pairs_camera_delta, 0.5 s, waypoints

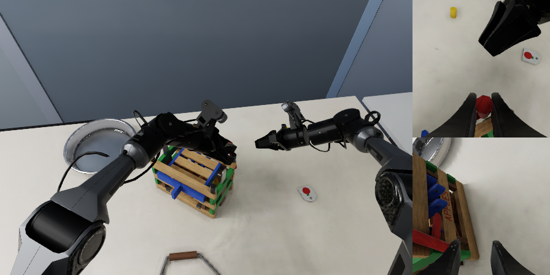R 159 18 780, -80 20 57, 59 3 81, 26. L 62 24 721, 72 16 67, 52 52 -68, 14. Camera 746, 0 -65 -76

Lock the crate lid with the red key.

R: position x=+0 y=+0 z=+0 rotation rx=+0.0 ry=+0.0 rz=-0.1 grip=-1 | L: position x=-4 y=+1 z=+5 rotation rx=+2.3 ry=-3.1 rz=+2.5 grip=-14
